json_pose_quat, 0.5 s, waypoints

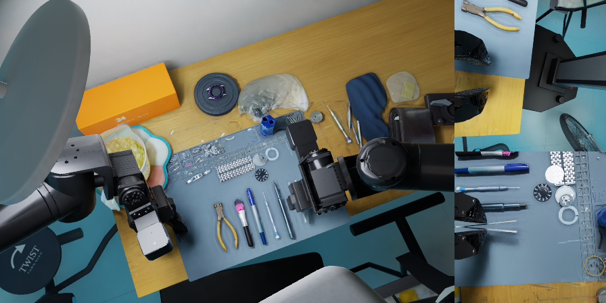R 295 -149 38, 0 0 -100, 9 -100 0, 9. L 263 150 58, -43 -12 -89, -26 97 -1, 32. Camera 194 39 960, 26 -5 -96, -19 -98 0
{"right": {"position": [0.295, -0.149, 0.038], "rotation": [0.002, -0.999, -0.044, -0.002], "gripper": 0.009}, "left": {"position": [0.263, 0.150, 0.058], "rotation": [0.230, 0.126, -0.964, 0.034], "gripper": 0.032}}

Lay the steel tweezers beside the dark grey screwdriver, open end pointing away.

{"right": {"position": [0.293, -0.148, 0.019], "rotation": [0.000, -0.999, -0.042, 0.002], "gripper": 0.000}, "left": {"position": [0.262, 0.150, 0.058], "rotation": [0.232, 0.128, -0.964, 0.033]}}
